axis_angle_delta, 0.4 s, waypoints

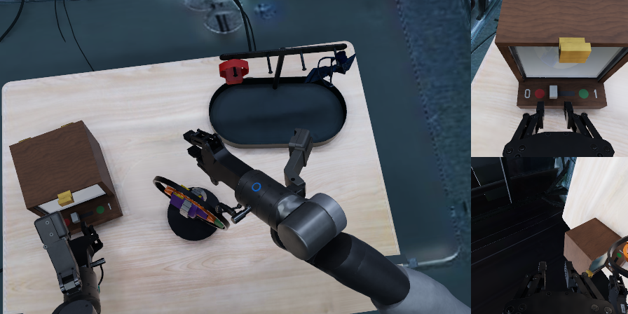R 412 29 286, 69 57 -46, -50 -9 -86, 25. L 341 280 73, 74 19 -65, 24 -97 -1, 27. Camera 120 -1 1121, 30 -4 -95, -13 -99 0

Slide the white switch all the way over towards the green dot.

right position: 0.0 0.0 0.0; rotation: -0.81 -0.45 -0.38 0.1; gripper: 2.6
left position: 1.8 0.3 -1.4; rotation: -0.08 -0.07 -0.99 0.5; gripper: 2.6
